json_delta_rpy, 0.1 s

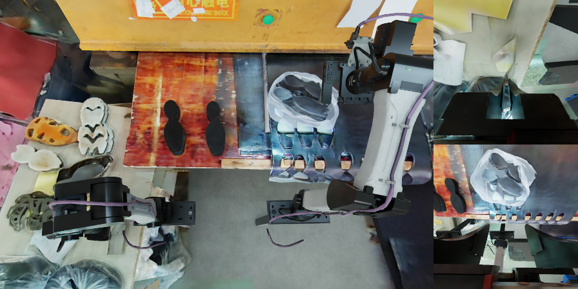R 270 -276 449, 47 0 -88, -2 -100 -1, 87. L -69 439 95, 1 -5 -100, -8 -100 5, 9. Camera -73 60 1051, 34 -1 -94, -1 -100 1

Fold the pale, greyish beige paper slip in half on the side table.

{"left": {"position": {"x": 0.1, "y": 4.4, "z": -9.4}, "grip": 0.00}}
